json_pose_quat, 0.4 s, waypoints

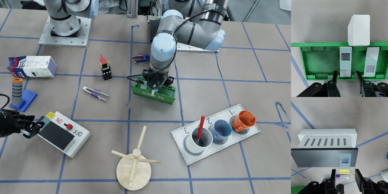R 622 -319 151, -43 27 -86, -52 -86 -1, 41. L 385 119 50, -19 6 -98, -30 -96 0, 37. Camera 881 -1 772, -51 8 -86, 2 100 8
{"right": {"position": [0.622, -0.319, 0.151], "rotation": [0.074, -0.930, 0.258, 0.250], "gripper": 0.041}, "left": {"position": [0.385, 0.119, 0.050], "rotation": [0.017, -0.984, 0.149, 0.101], "gripper": 0.037}}

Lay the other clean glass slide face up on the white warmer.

{"right": {"gripper": 0.040}, "left": {"position": [0.379, 0.121, 0.019], "rotation": [0.017, -0.984, 0.148, 0.102]}}
